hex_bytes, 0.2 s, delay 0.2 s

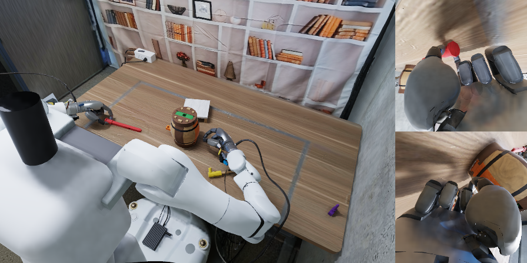R 30 909 804, -77 57 28, -47 -21 -86, 0, tips -50 -162 223, -52 -167 225, -28 -136 138, -7 -141 132, 7 -152 120. L -460 948 951, 44 89 -15, 29 1 96, 21, tips -63 151 219, -63 184 220, -32 148 125, -15 158 120, 5 162 111. Camera 965, 0 73 68, 100 0 0

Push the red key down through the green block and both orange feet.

7C083C7BE81D7CF8539437A588584A7D979782C8008008008008008008008008007B07FC77C8048037FFFFF800800800800800800800800800800800800800800800
